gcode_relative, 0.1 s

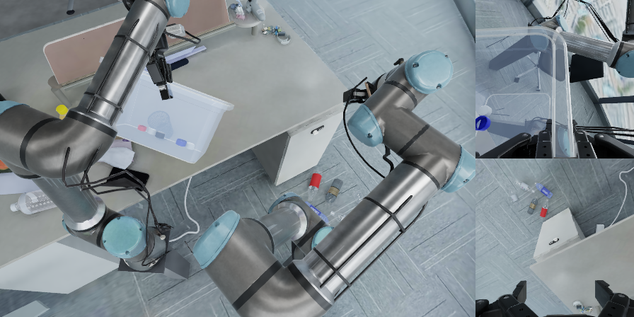R 372 -373 433, 48 -3 -88, 1 100 -3, 88. L 344 185 459, -73 -25 -63, -66 4 75, 23. Camera -167 -43 1093, 45 3 -89, 6 -100 0

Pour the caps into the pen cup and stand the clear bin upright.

T2 G91 G1 X7.2 Y15.1 Z-4.9 A3.6 B-0.9 C-4.9 S0.4
